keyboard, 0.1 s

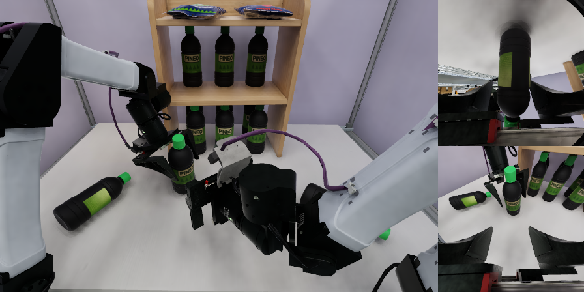R -22 337 346, -56 13 82, 83 0 56, 87. L -90 355 457, 40 90 -14, 48 -8 87, 87. Camera 459, 0 54 84, 100 -1 0

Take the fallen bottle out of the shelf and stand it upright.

L> a1 r1 w1
